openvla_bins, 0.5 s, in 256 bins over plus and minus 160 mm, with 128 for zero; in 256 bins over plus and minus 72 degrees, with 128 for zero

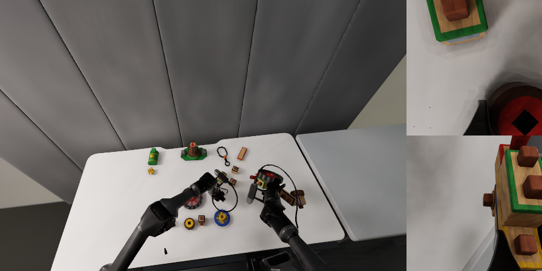R 296 228 844, 31 -11 95, 22 -96 -18, 31. L 69 309 1038, 21 49 85, 68 55 -49, 51. Camera 1007, -3 -65 -76

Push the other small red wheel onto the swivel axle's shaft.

128 128 128 128 128 128 0 123 119 100 121 123 117 28
